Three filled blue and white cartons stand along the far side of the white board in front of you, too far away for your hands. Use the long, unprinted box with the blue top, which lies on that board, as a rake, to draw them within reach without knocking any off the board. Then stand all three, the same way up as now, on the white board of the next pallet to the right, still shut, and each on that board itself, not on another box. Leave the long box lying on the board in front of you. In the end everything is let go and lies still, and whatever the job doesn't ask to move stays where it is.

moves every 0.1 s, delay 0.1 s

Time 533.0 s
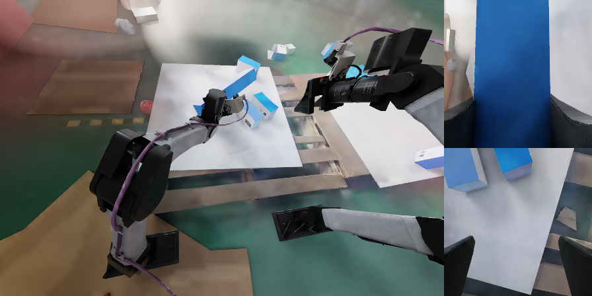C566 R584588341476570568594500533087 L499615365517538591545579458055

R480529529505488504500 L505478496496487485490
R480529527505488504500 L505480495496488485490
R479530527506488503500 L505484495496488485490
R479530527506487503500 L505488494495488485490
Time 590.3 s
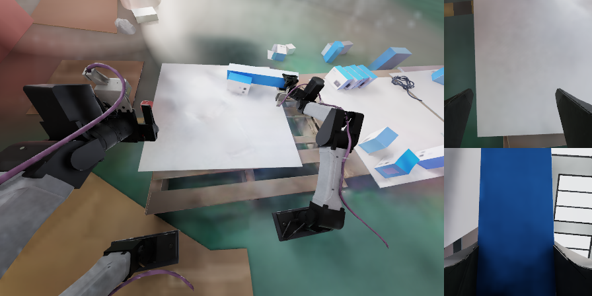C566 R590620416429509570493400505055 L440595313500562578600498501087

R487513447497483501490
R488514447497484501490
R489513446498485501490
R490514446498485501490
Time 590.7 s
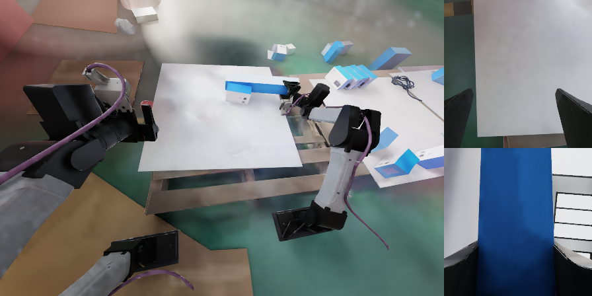C566 R589620401422509562492400505055 L440595313500562578600498501087

R491514446497486501490
R492514445497486501490
R493513444498487501490
R494513446499487502490
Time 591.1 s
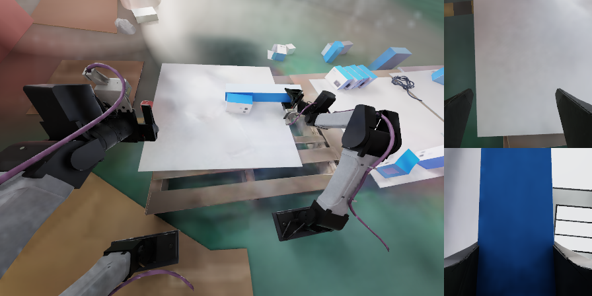C566 R589620387418510556491401505055 L440595313500562578600498501087

R494514445499490502490
R495515444498492502490
R494514457497493503490
R492498481493494505490
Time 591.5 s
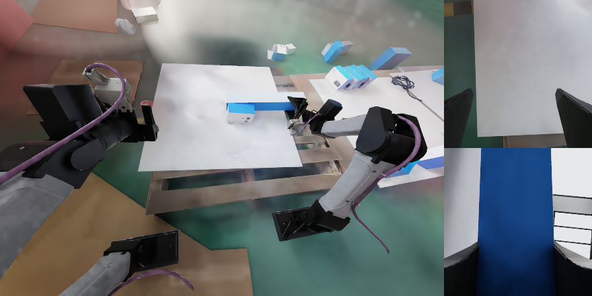C566 R590621375416510554490401504055 L440595313500562578600498501087

R492485500487496506490
R492473511484498507490
R495459521487500506490
R493471516492500505490
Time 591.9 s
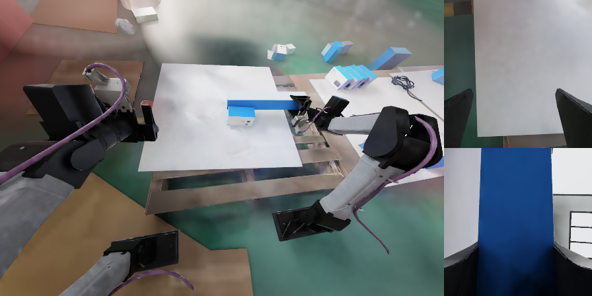C566 R591615376416514552494402517055 L440595313500562578600498501087

R492491507494499504490
R492510499493498504490
R493515498493498503490
R493515498493498503490
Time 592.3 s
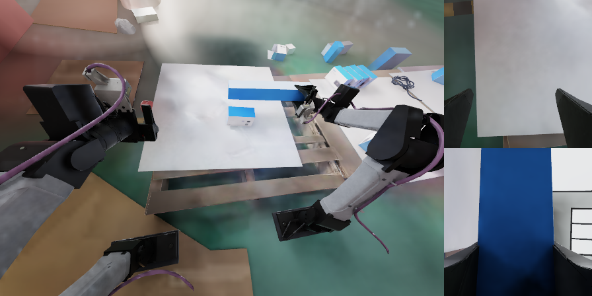C566 R591606379416513553496402518055 L440595313500562578600498501087

R493514498494497503490
R494512499496498503490
R495510499497498502490
R497511499497498502490
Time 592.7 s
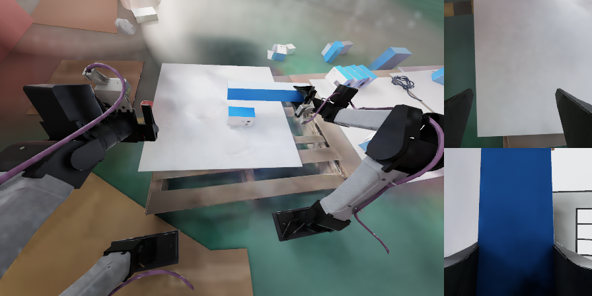C566 R590607379416514553497402520055 L440595313500562578600498501087

R498511499497498502490
R499509499
R499506499
hold
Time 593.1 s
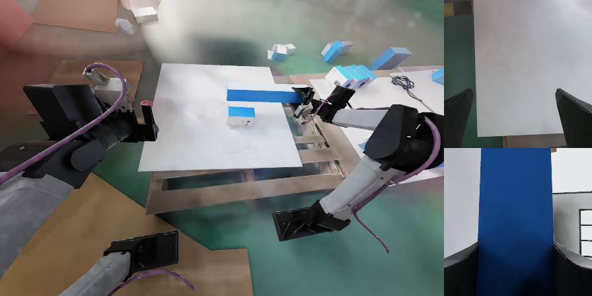C566 R589610379415514551498403523055 L440595313500562578600498501087

hold
hold
hold
hold
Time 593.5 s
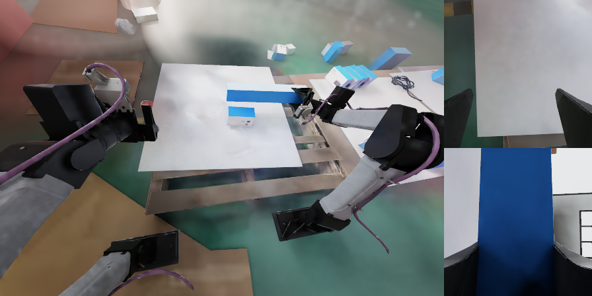C566 R589610378415513551498403523055 L440595313500562578600498501087

R497500504493504501490
R493499509487508503490
R490498513482512504490
R491494515481515505490
R494491515480517505490
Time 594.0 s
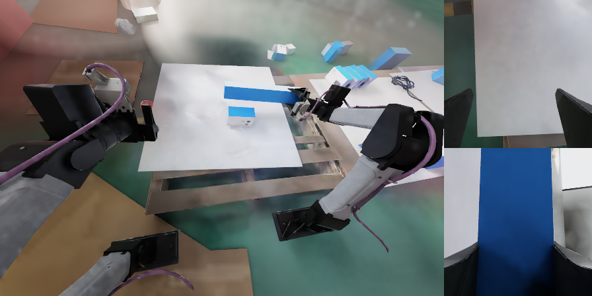C566 R584613381417518552505408540055 L440595313500562578600498501087

R497487516480518505490
R497482516481518504490
R497477517483518504490
R497476517484518503490
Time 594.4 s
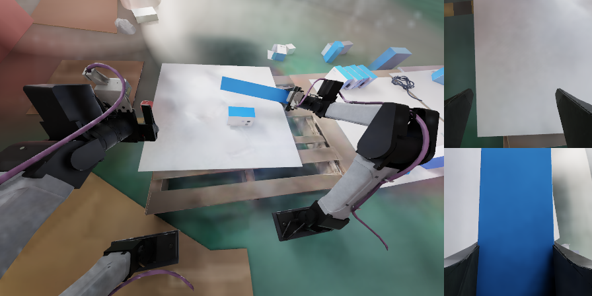C566 R581616384422527557515421559054 L440595313500562578600498501087

R497475517484518503490
R497478517484518504490
R497483517485518505490
R496493516484518507490
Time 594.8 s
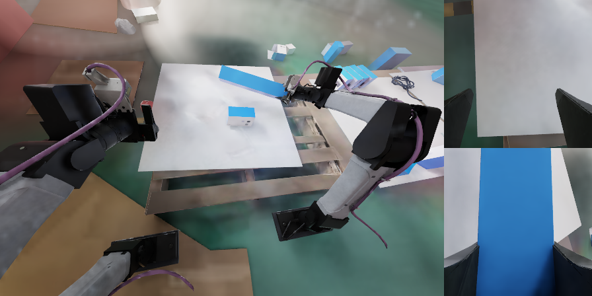C566 R577611389430537561529437572054 L440595313500562578600498501087

R496505515482518509490
R496515514480518511490
R496518514480518511490
R495515514480517511490
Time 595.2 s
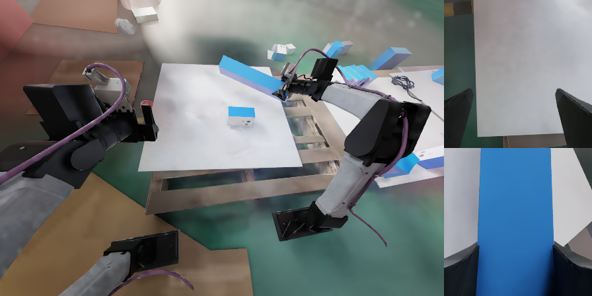C566 R575613393434542563544454577054 L440595313500562578600498501087

R494511514482517511490
R493508515483517511490
R493508515483517512490
R493509515482517512490
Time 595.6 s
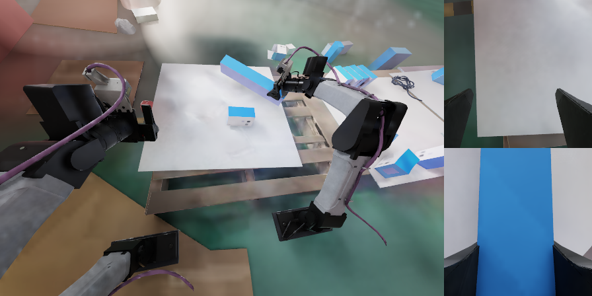C566 R571619397438547562559477577054 L440595313500562578600498501087

R493510514482517511490
R496513511487513507490
R499514508493510504490
R501514506497506501490
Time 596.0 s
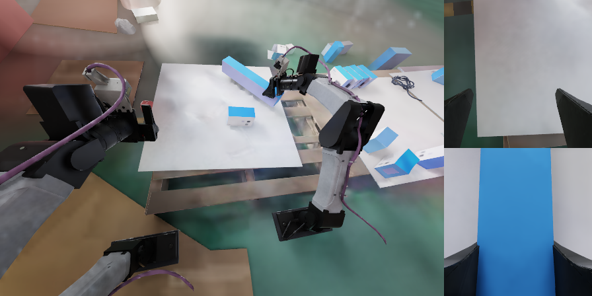C566 R569624400440552561570498571054 L440595313500562578600498501087

R503511505499505500490
R503510505499504499490
R503509504500503498490
R502510504500503498490
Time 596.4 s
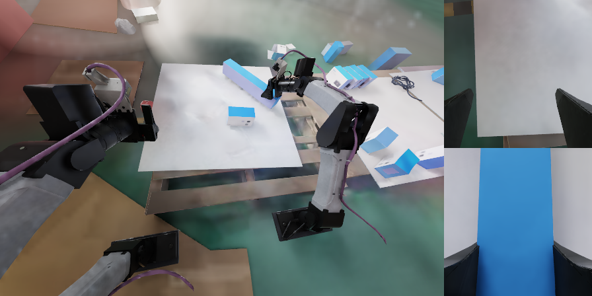C566 R568628400441553561573502569054 L440595313500562578600498501087

R502510504500502498490
R502509504500502498490
R502507504501502498490
R502506503501502498490
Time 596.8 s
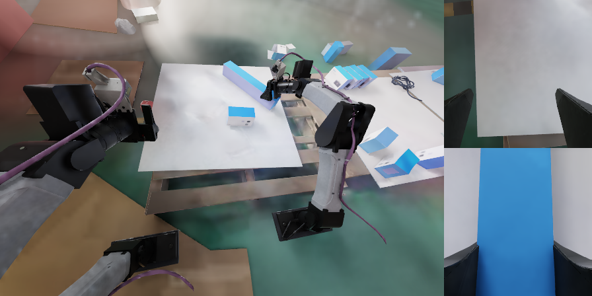C566 R568630401441553561573503568055 L440595313500562578600498501087

R502506503501502497490
R502505502500502497490
R502505502500502497490
R503505502501502497490
R503505502500502497490
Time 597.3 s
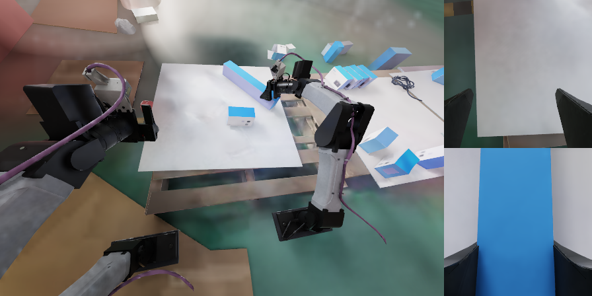C566 R568630401441553561573503568055 L440595313500562578600498501087

R503505501
R503505500
R503505500
R503505500
R503504500
R502504499
R502504499
R502503499
R502503499
R502503499
R502503499
R502503499
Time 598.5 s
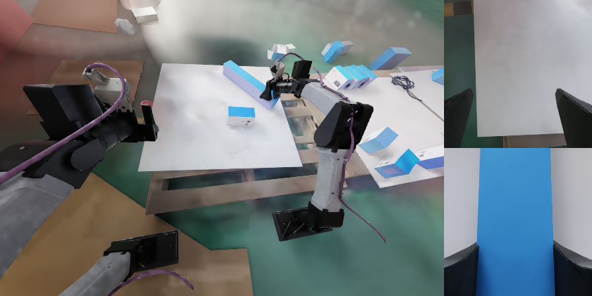C566 R568631402443554562574501567055 L440595313500562578600498501087

R501503499
R501502499
R501502499
R501502500
R501502500
R501502500
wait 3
R501500500500500500532
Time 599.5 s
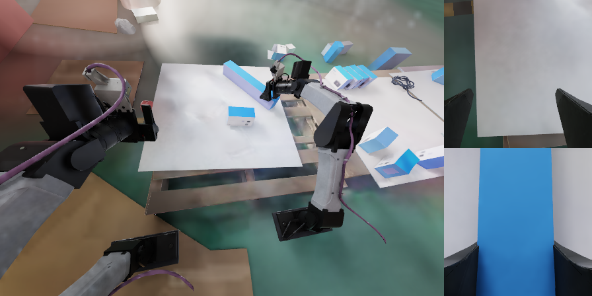C566 R568631401443554562574502567055 L440595313500562578600498501087

R501500500501500500532
R501499501501500501527
R498497500
R496497499501498502500
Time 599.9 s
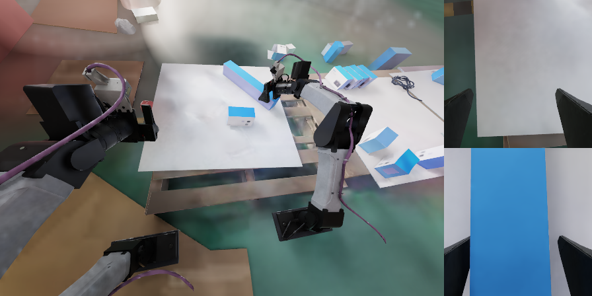C566 R569632402445556563575500566086 L440595313500562578600498501087

R495498498500498502500
R496498498500498502500
R504476493500498502500
R511454489
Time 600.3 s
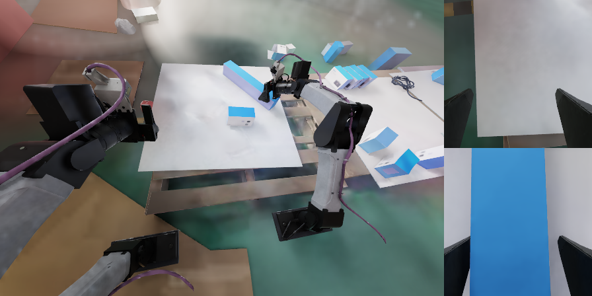C566 R569632402445555562575501566086 L440595313500562578600498501087

R512433484502496501500
R514412486508494501500
R510416497513495500500
R504425505516496500500
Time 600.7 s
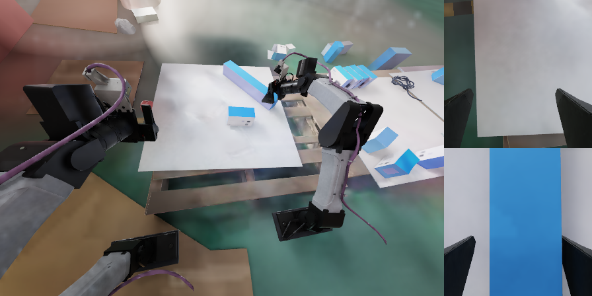C566 R572627394442561555573510567086 L440595313500562578600498501087

R490444494514490499500
R480459482511485499500
R473466472511480499500
R468467468511478499500
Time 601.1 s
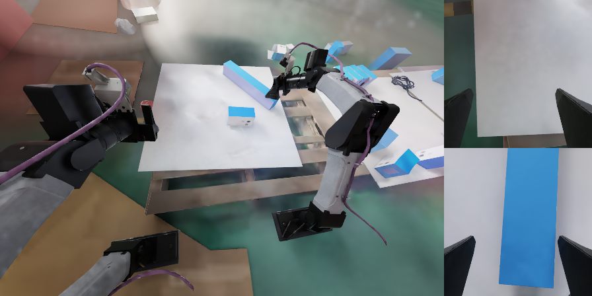C566 R571619392438557554568505573086 L440595313500562578600498501087

R462468466512476499500
R460468466512475499500
R462469465512475499500
R463470466512475500500
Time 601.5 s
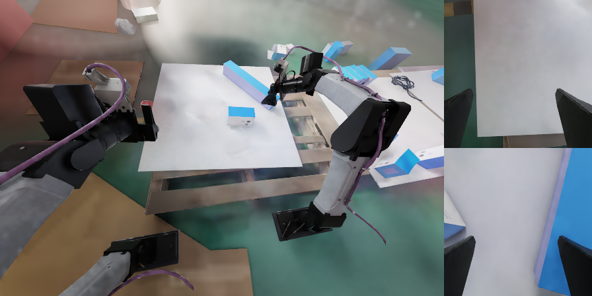C566 R561618381428556541551503586086 L440595313500562578600498501087

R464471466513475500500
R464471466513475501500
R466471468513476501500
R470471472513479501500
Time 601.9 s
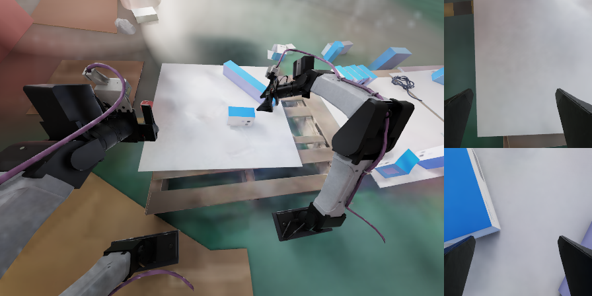C566 R551618370420555526530500595086 L440595313500562578600498501087

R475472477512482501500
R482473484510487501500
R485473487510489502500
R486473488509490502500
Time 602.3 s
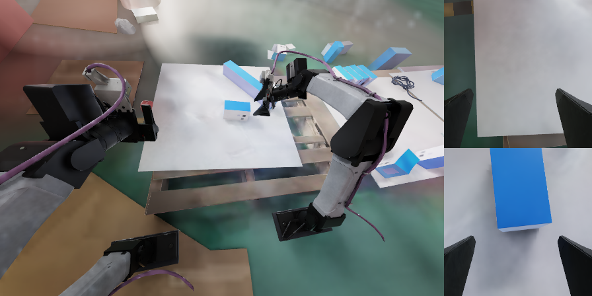C566 R545618363417554515516496599086 L440595313500562578600498501087

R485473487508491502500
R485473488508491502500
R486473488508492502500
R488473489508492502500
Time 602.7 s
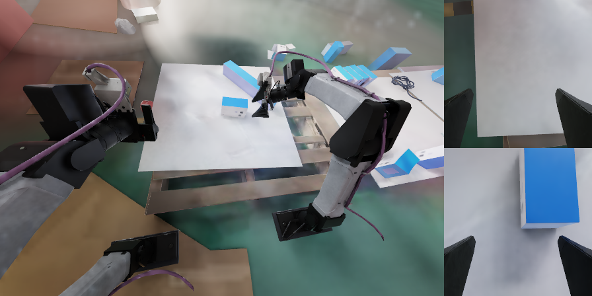C566 R542618361416554511509494599086 L440595313500562578600498501087

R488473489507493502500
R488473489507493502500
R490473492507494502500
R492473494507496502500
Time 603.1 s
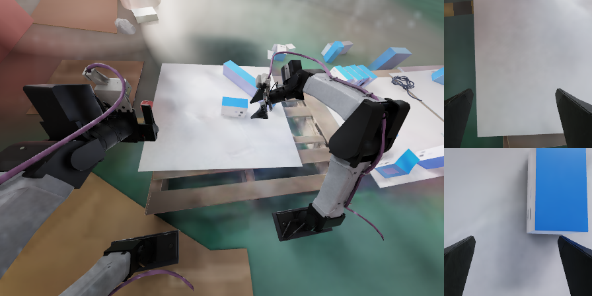C566 R540618358416554507504494600086 L440595313500562578600498501087

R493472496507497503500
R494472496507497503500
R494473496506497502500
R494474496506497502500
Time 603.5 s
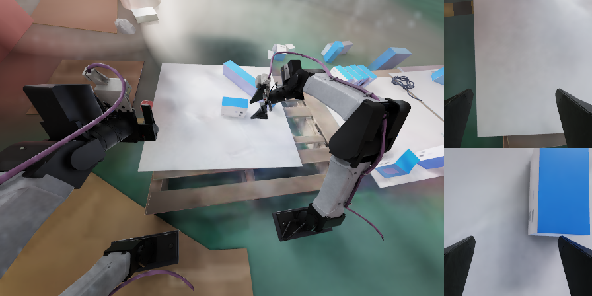C566 R540617358416554507503492600086 L440595313500562578600498501087

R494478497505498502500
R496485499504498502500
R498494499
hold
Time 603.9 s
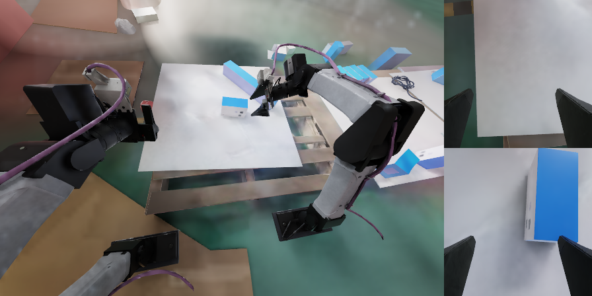C566 R538610357415552507501487599086 L440595313500562578600498501087

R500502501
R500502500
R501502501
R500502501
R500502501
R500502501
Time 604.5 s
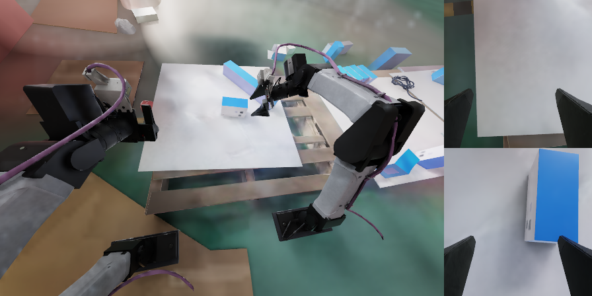C566 R538610357415551507500487599086 L440595313500562578600498501087

R500502501
R500502501
R500502501
R495501513499504500500
R491501522498506500500
R488502526496508500500
R492510517494507499500
R495514515493507498500
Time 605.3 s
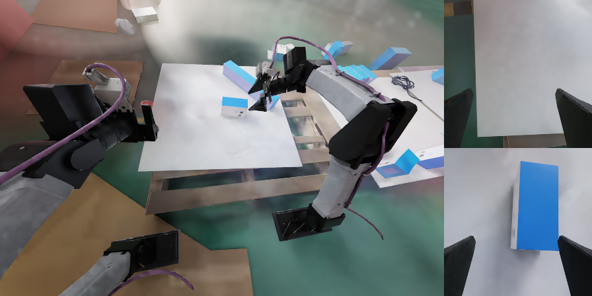C566 R535607362414549511504485599086 L440595313500562578600498501087

R497512516494507498500
R496510517495507498500
R496511514495507498500
R497511513496506498500
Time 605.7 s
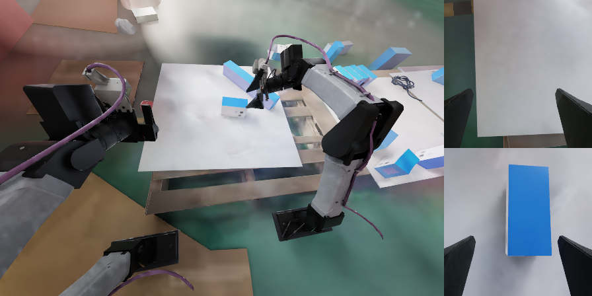C566 R533608367414550513508488599086 L440595313500562578600498501087

R498511512496506498500
R498511513496505498500
R498511513496505498500
R498512510496505498500
